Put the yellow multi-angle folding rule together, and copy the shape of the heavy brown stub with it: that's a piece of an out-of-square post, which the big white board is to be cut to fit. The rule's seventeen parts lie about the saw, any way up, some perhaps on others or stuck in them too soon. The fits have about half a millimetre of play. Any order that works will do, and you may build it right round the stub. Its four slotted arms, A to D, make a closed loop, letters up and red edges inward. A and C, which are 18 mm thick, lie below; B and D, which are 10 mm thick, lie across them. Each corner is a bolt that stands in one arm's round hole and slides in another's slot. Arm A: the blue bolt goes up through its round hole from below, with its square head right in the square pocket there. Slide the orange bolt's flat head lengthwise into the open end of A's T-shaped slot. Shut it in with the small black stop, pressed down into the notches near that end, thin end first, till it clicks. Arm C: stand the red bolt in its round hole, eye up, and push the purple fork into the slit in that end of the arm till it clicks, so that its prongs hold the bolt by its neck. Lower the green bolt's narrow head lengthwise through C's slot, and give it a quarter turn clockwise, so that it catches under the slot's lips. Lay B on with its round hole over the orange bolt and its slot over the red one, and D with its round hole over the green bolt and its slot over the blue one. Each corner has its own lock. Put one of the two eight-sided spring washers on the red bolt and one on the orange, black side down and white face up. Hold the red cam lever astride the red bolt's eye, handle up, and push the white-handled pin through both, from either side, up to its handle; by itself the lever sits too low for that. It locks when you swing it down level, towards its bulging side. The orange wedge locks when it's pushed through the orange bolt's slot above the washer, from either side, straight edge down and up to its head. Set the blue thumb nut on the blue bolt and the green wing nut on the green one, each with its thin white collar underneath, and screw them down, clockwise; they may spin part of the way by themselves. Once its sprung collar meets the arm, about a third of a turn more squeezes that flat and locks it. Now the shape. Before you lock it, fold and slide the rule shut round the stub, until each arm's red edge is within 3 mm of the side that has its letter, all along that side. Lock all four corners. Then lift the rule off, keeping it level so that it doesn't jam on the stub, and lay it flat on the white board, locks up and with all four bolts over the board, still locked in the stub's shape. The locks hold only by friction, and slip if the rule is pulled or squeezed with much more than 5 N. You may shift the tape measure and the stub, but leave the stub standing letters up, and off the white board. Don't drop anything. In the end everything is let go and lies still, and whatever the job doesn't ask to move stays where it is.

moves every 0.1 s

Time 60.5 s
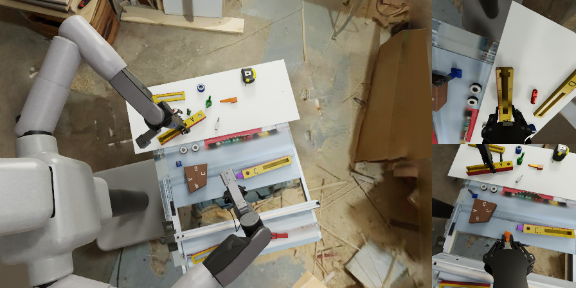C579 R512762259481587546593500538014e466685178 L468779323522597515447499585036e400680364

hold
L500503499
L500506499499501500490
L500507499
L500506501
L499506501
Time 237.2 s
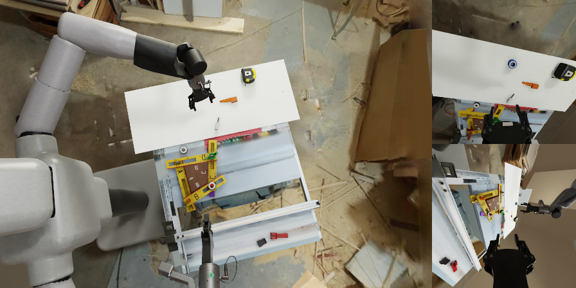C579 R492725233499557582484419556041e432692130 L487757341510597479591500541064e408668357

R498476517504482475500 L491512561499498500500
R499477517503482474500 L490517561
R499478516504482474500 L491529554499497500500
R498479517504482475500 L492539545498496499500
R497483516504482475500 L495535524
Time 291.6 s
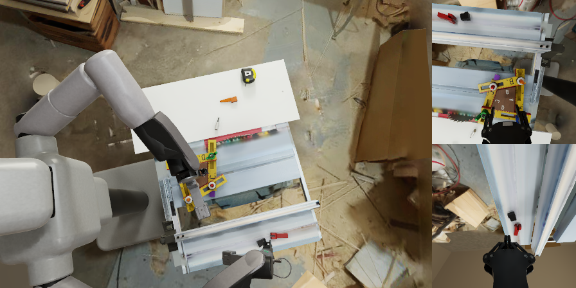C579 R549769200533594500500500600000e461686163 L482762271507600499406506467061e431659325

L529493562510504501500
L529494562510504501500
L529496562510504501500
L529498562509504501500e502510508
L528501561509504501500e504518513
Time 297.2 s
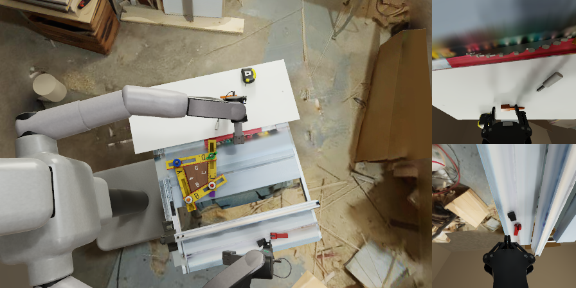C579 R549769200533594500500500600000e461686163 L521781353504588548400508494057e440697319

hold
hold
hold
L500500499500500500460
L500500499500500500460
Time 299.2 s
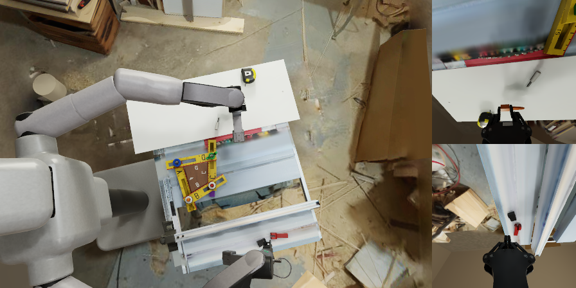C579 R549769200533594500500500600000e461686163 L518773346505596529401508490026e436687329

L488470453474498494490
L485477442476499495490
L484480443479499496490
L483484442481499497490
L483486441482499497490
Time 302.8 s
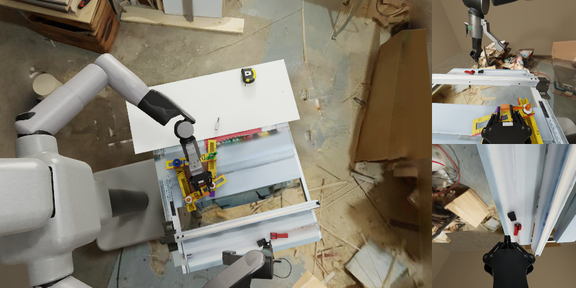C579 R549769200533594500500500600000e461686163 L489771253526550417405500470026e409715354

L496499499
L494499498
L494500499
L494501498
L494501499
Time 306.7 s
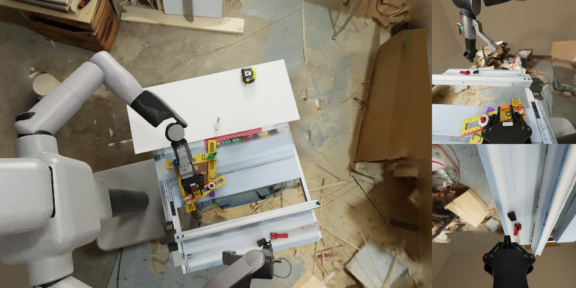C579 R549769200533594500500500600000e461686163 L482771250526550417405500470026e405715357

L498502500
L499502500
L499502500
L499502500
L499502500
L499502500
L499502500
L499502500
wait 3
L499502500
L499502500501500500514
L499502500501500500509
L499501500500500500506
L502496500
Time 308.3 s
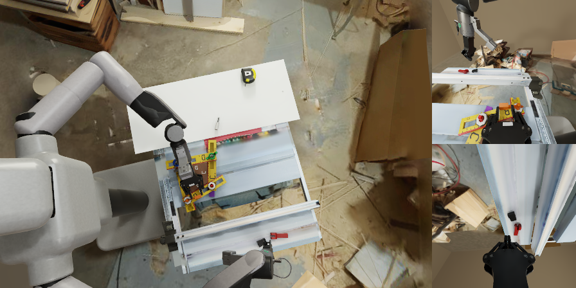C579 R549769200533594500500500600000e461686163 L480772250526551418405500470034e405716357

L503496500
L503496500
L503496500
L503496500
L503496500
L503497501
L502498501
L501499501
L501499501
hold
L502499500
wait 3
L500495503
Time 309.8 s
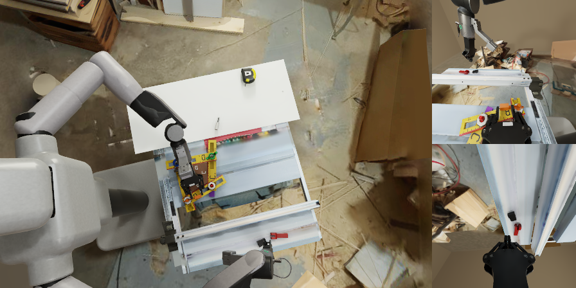C579 R549769200533594500500500600000e461686163 L481772250526550417405500470034e405715357

L498491506
L498489508
L498490507
L499494504
L499497502
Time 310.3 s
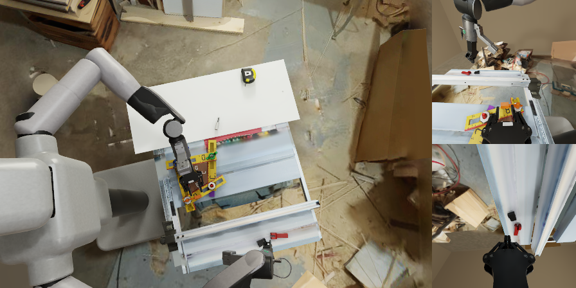C579 R549769200533594500500500600000e461686163 L480768253526550417405501470034e403713359

hold
hold
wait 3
L499499498507501503536
L498498497514501505536
L498493493516501504524
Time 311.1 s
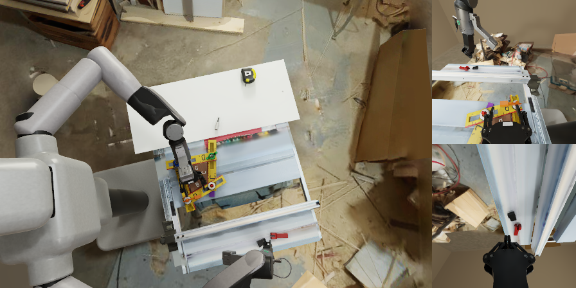C579 R549769200533594500500500600000e461686163 L480768253523562425405499470066e406710358

L498495494516501504507
L498496494516502504500
L499496494516501504500
L499496494516501504500
L498497494515501504500
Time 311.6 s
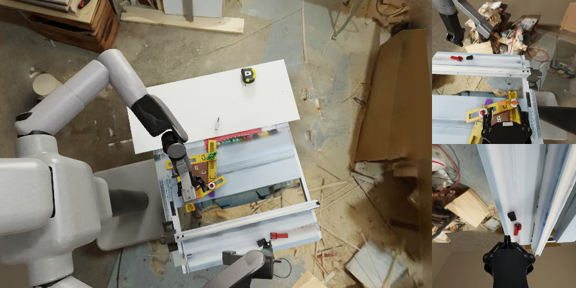C579 R549769200533594500500500600000e461686163 L478767252516583446404500471069e418704351

L499499495516501504500e527489478
L499501496516501504500
L499501495516501504500
L499501495516501505500
L499501494516501505500e528465465
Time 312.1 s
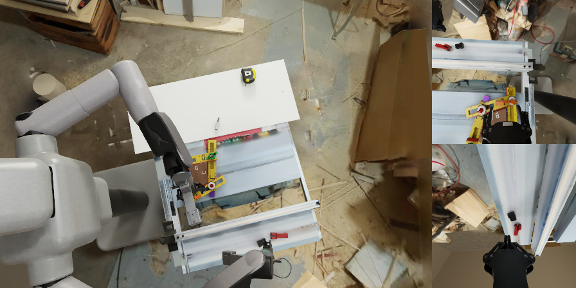C579 R549769200533594500500500600000e461686163 L476767250507596472404499471069e431697339

L500501496517501504500e526447460
L505500502512501501500
L507499504505500499500
L503501503
L501502501
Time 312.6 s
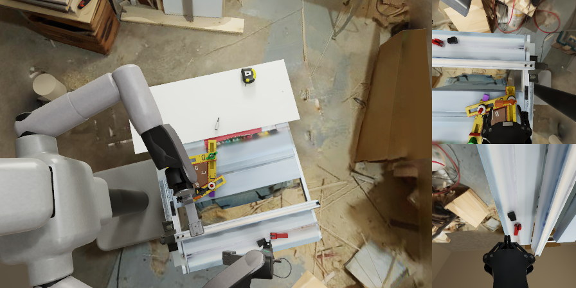C579 R549769200533594500500500600000e461686163 L477767249505599484404500472069e437685329

hold
hold
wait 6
L500504498
L500507497
L499507497
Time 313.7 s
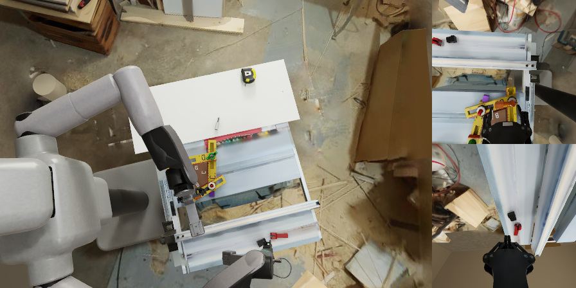C579 R549769200533594500500500600000e461686163 L477769249505599484404500472069e437686329

L499506499e501487496
L500507499e501482495
L503503503
L501504502
L500505500
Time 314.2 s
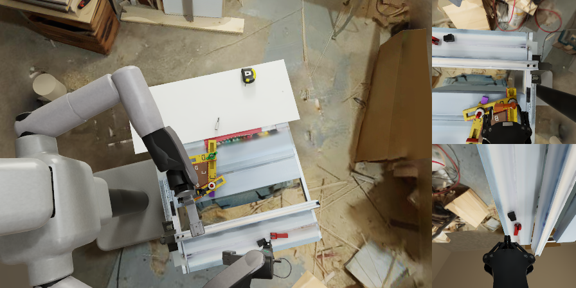C579 R549769200533594500500500600000e461686163 L477772248505599484404500472069e437682327

L500504499e500483494
Le500482494
L502499504
L501499501
hold
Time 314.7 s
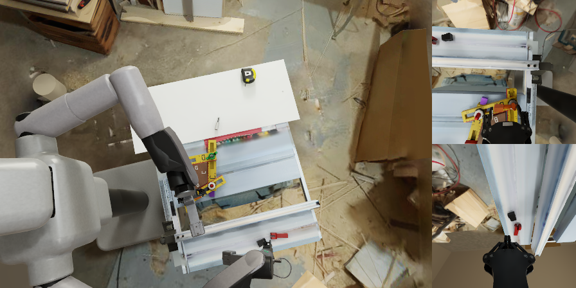C579 R549769200533594500500500600000e461686163 L477773248505599484404500472070e438678325

hold
L500499500499501500476
L499499500499501502476
L499500501499500503485
L501500502499500502493e500484493
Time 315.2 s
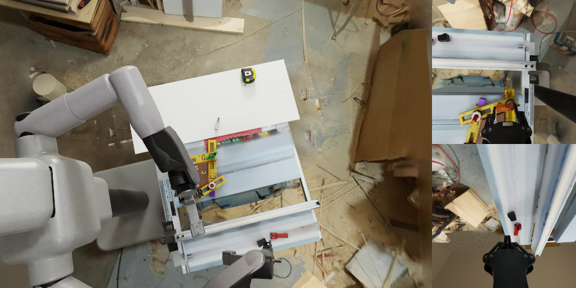C579 R549769200533594500500500600000e461686163 L476773247501598481404496473051e438678325

L502500502500500501495e500485493
L502500503
hold
L501500502500499500507
L501500502
hold
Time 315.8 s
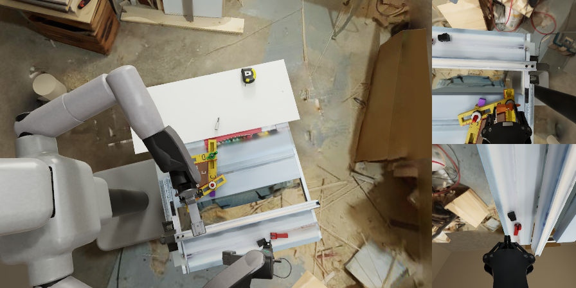C579 R549769200533594500500500600000e461686163 L476772248501598481404495473050e438674323

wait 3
L498500500501500500490
L496500500
L495500498500501500484
L495500498500501500486e499490496
L497500499500500500490e499489495
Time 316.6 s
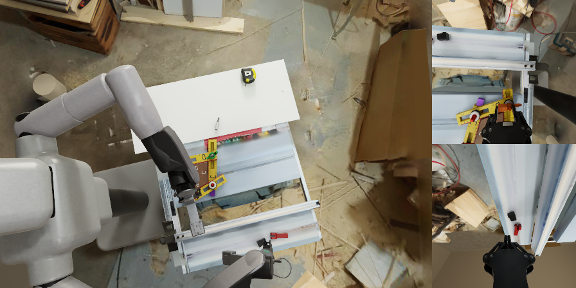C579 R549769200533594500500500600000e461686163 L475772248501598482404496472040e437673323

L498500500500501500492
L498500499500501500492
L498500499500501500492
hold
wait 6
L499500500500500501461
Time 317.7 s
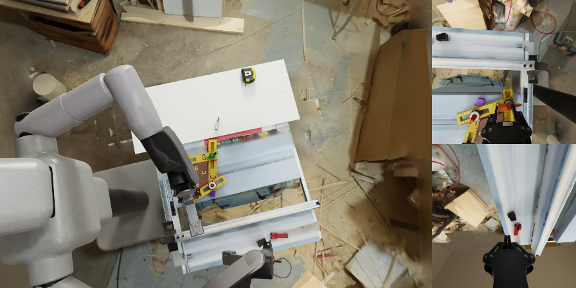C579 R549769200533594500500500600000e461686163 L475772248501598482404496473040e437672322

hold
hold
hold
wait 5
L500500500500500500514
L500500500500500500511
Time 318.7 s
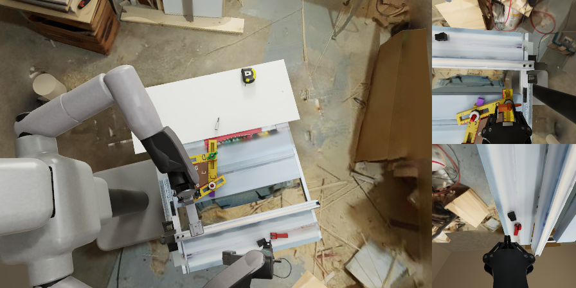C579 R549769200533594500500500600000e461686163 L474772248500598482404495473045e437672322

L500500500500500500509
hold
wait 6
R504499512501500500533 L501496500
R509498525501500500533 L501493500
R510508531501500500526 L500488501
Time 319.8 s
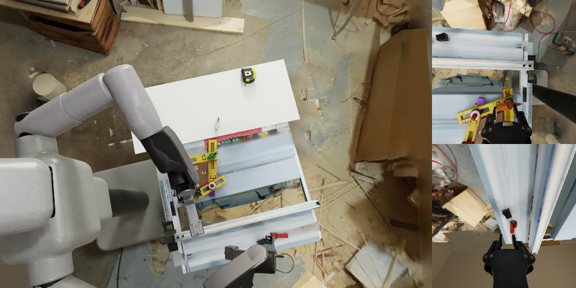C579 R552768206534594501500499600029e463687168 L475771248500598482404495473050e436670324

R510518529500500500507 L500484501
R506523515 L505468510493507494500e482476523
R503522505 L510454519486515488500e467473545
R501514498 L517449538485515486500
R499506499 L519453545486513488500
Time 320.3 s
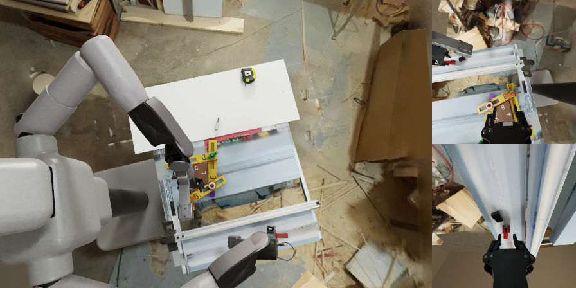C579 R555776212534594501501499600033e465691176 L479752257509593463400507493050e425662338

L523457551488512489500
L524460553488511490500
L527463555488511490500e471518533
L528466556488511490500e478523527
L529468555485512489500
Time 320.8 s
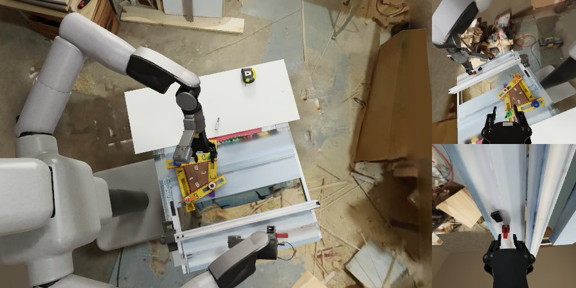C579 R555776212534594501500499600033e465691176 L490735280513581443404524513050e410666355

L530471556485513487500
L526483549483515486500
L521493538481518485500
L512503522489510491500
L507506508497501498500
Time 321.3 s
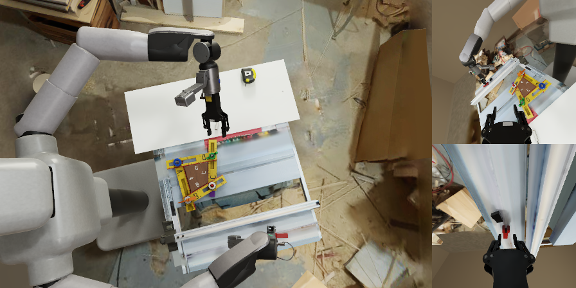C579 R555776212534594501501499600033e465692176 L501726300510559420418550527050e415679355

hold
hold
hold
hold
R502504499
R504507497
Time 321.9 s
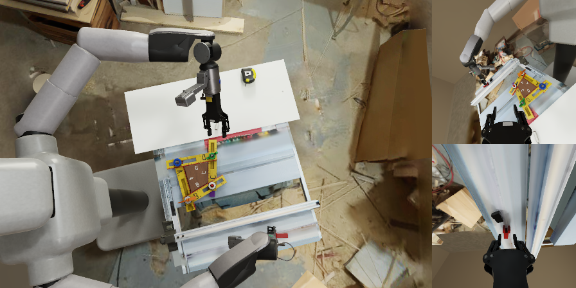C579 R555777211534594501501499600033e465692176 L501726300509559420418550527050e415679355

R503511498
R502511500
R501510502
R501508502
R501507501
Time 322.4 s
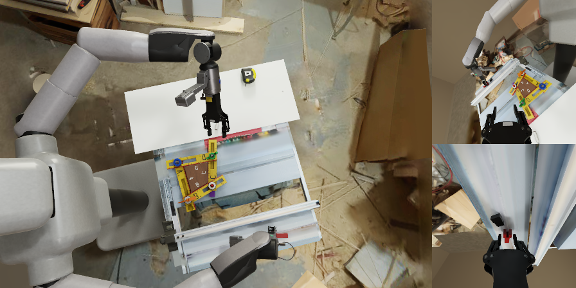C579 R556781211534594500501499600033e466695179 L501726300509559420418550527050e415679355

R500505501
R500505501
R501505502
R501506501
R500504501
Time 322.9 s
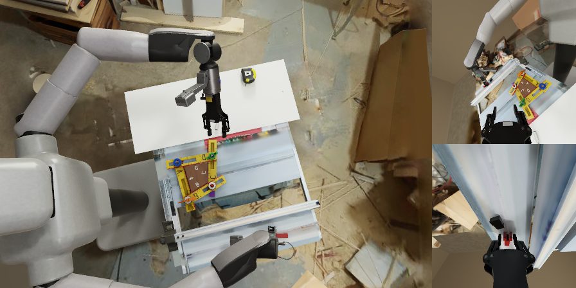C579 R557784211534594500501499600033e466696180 L501726300509559420418550527050e415679355

R500502501
hold
hold
hold
hold
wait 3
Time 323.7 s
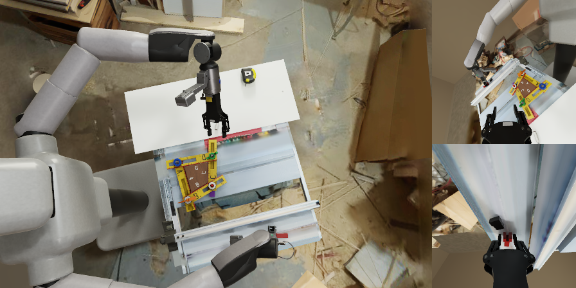C579 R557784211534594500501499600033e466696181 L501726300509559420418550527050e415679355

R499500500500501500467
R499500500500501500467
R500500501501500500478
R500500501501500500478
R500500500500500500478
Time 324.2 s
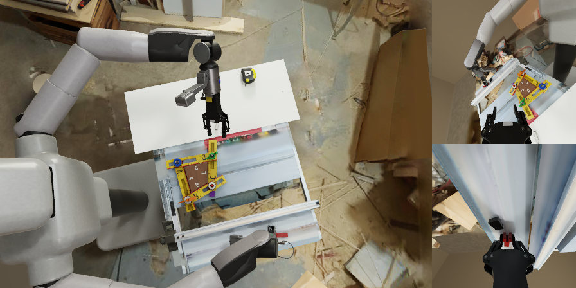C579 R557784211534594501501499600024e466696181 L501726300509559420418550527050e415679355

hold
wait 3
R500496499
R500492499
R501489500
R502487501
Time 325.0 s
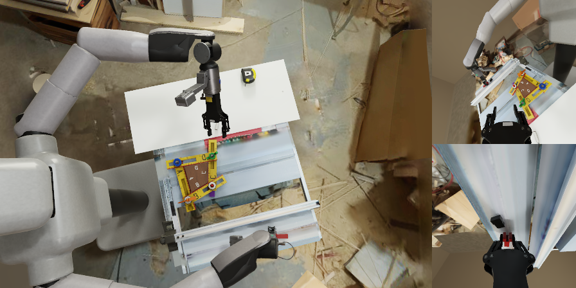C579 R557782211534594500501500600024e465694178 L501726300509559420418550527050e415679355

R495476507500489493490 Le500491498
R489464513499478487490 Le501489497
R476457521499476486490 L500501502
R467455529499477487490
R461458537499477488490
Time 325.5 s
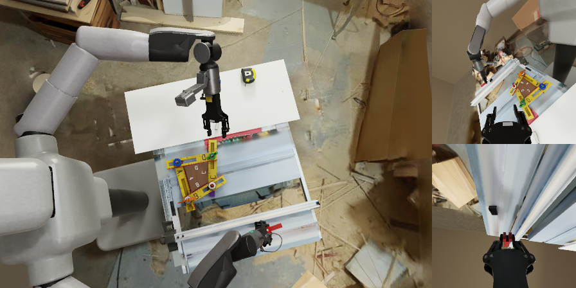C579 R546765221550586512466507594024e460684161 L501726300509559420418550527050e416677354

R459459538500479488490
R457463540500480489490e487494477
R457464540499480489490e489497483 Le501491497
R455468543500480490490 Le501490497
R455470543499481490490 L500502502
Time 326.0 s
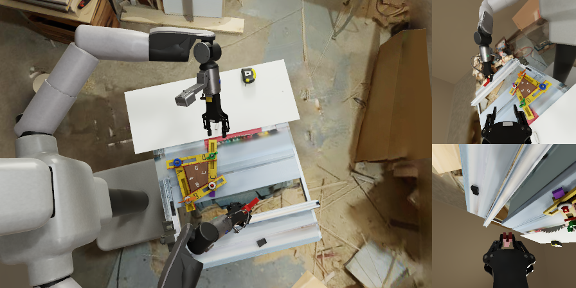C579 R525749241558576529438519576024e455680152 L501726300509559419418550527050e416675353

R456471545499480488490
R455472547499478487490
R455478549499475487490
R458482550499473486490
R471496541498472485490e504506505 Le500493498
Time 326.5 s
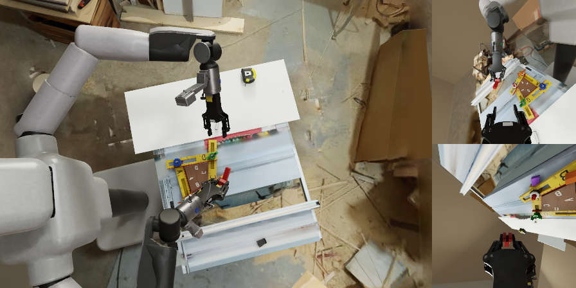C579 R505738265558562553419540542024e455678154 L501726300509558419418550527050e416674353

R482506533498472484490e503509502 Le500493498
R493512517499485493490
R500510505499497500490
R502502503
hold
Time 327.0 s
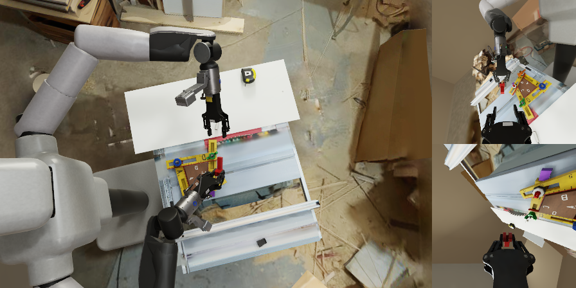C579 R503741272553557562417549526024e456680155 L501726300509559420418550527050e417673352

hold
hold
L502508480500499500476
L505516460500499500476
L500517461500501502484
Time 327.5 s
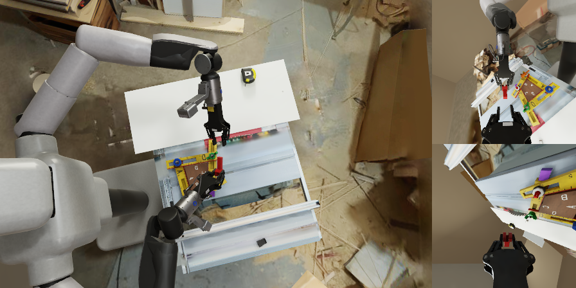C579 R503741272553557562417549526024e456680155 L503730291511558420418551525028e418672351

L499513476
L499509491
L498505497e500506502
L499502500e499505502
hold
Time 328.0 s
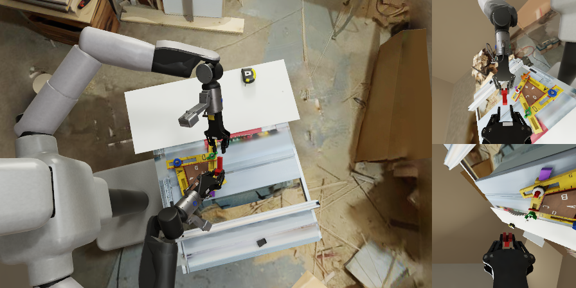C579 R503741272553557562417549526024e456680155 L503732287510559420417550526026e419673350

hold
hold
L500504496
L501507492499501500500
L500509488
L501508488
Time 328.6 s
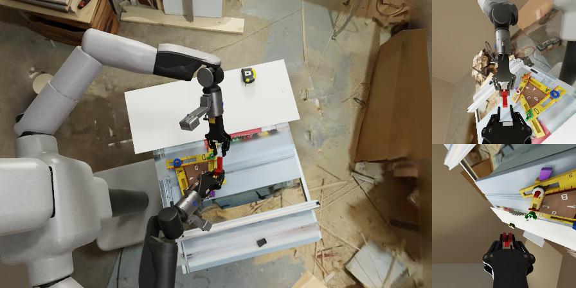C579 R503741272553557562417549526024e456680155 L503735284510558419417550526026e421675349

L500507490
L500507491
L500507492
L499506495
L499505495
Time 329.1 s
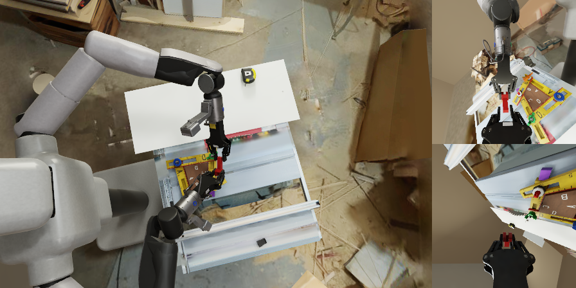C579 R503741272553557562417549526024e456680155 L504737280510558419418550526026e422675348

L500506494
L500506494
L499504497
L499502499
L499502500
L499502500
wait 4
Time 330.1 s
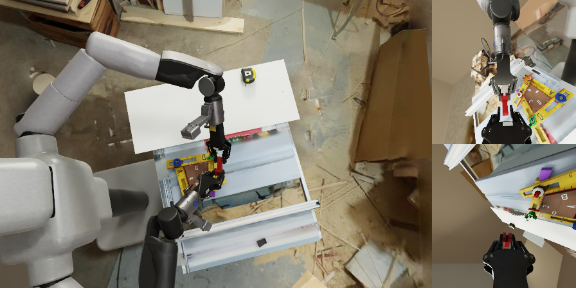C579 R503741272553557562417549526024e456680155 L503738279509558419417550526026e423676347

L500500500500500501474
L500500500500500500474
L500500500500500500485
L500500500500500500485
L500500500500500500485
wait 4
R500500500500500500514
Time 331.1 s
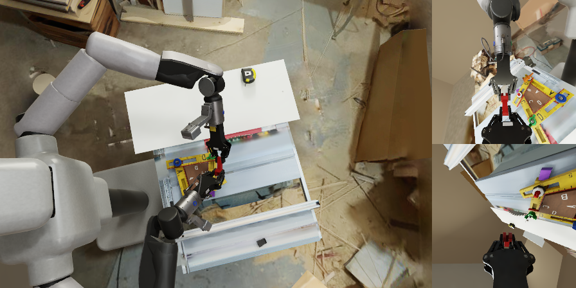C579 R503741272553557562417548526024e456680155 L503738279509558419417550526016e423676347

R500500500500500500511
R500500500500500500509
hold
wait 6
R497498497 L500497504
R495495494 L499494508
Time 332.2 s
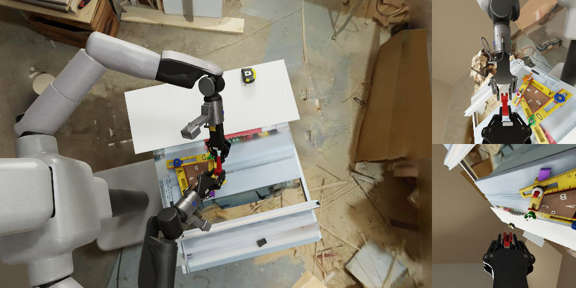C579 R502741271553557562417548526033e456680155 L503738279509558419417549526016e422675348

R496494494 L500491511
R498495496 L500490511
R497493497504508511500 L493487523511507494490
R495491497507516522500 L485484535521515488490
R498489502508520523500 L476489547523517487490
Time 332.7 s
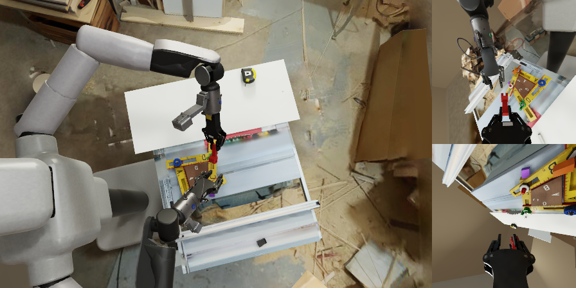C579 R500738269550564558414528543033e456680154 L498734292505572431427550547016e417670350

R498493506507521523500 L468498552521516488490
R496497512507521523500 L463507555519513490490e462495525
R498499515507522522500 L463509552516512490490e459504527
R498503518508523521500e513509525 L463512549514512491490
R498505520508524520500e512512526 L463514547515512491490
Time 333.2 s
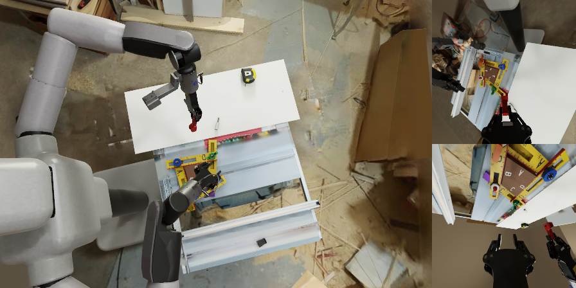C579 R499738275543576548437487577033e461682164 L480741321506591459451538578016e399668361

R496509523508524521500 L463517547515512491490
R497510525508524520500 L462518546515513491490
R499512526509524519500 L463521545517514490490
R498513526509525519500 L464523543519515488490
R498515527509526519500 L471523531520517488490
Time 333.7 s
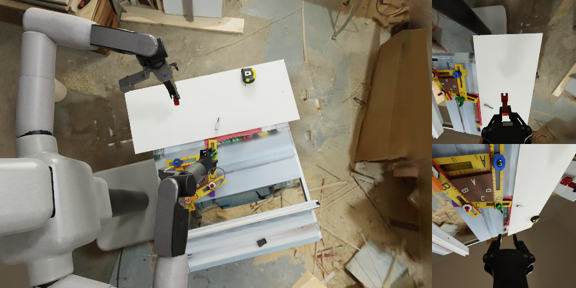C579 R498743287536583543488459590033e466688178 L462753347518598491479513597016e376679370

R498516528510525519500 L478522520521518488490
R498518528511525519500 L488512506512511493490
R498518527511525518500 L493504497502503499490
R497519527511525519500e499519523 L500498499
R498520527512525519500e498521522
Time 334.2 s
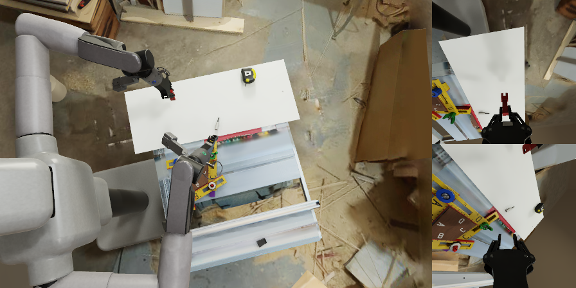C579 R498751300529584545544446572033e466699191 L458758351525597502492500600016e367685370

R500519525512525518500
R498520524512524520500
R498520523512524521500
R499521522512524520500
R497521520513524521500
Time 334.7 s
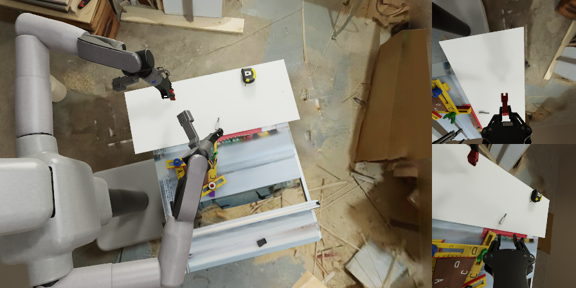C579 R499760312522582553585457531033e462713200 L458757351525597502492500600016e367685370

R496521518513523522500
R497520515513523523500
R497520514513523523500
R497520511513522524500
R496519509512521525500
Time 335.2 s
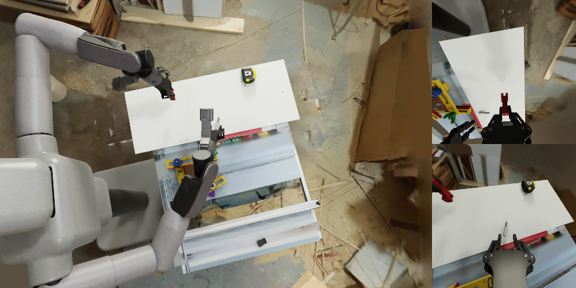C579 R500769319515575564599492485033e453730206 L458757351525597502492500600016e367685370

R498519507507512515500
R498519507503503505500
R499512504
R500505501
Re503497499
